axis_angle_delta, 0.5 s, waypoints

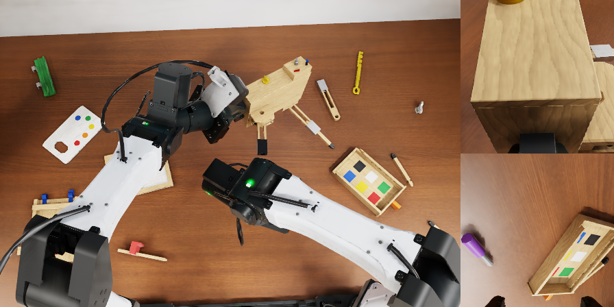R 220 -96 155, 29 -42 -86, 87 -27 42, 35. L 403 -2 194, 40 -75 -52, -88 -48 1, 14. Camera 27 32 896, 37 -2 -93, -5 -100 0

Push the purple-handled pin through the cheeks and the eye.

right position: -3.0 -3.1 -5.1; rotation: -0.39 0.82 0.41 25.5; gripper: 3.4
left rotation: 0.49 0.78 0.39 0.1; gripper: 0.0
